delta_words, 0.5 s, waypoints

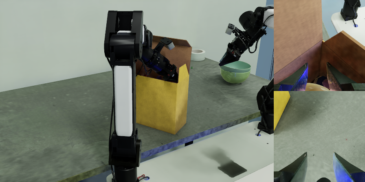R 336 391 1239, -61 77 20, 30 -1 95, 33. L 146 409 1102, 74 63 22, 29 -1 -96, 25. Camera 592, 0 38 92, 100 0 0

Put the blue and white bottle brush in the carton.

R right 0 open 1 L left 26 up 69 near 17 tipnear 2 ccw 18 tipleft 5 close 1
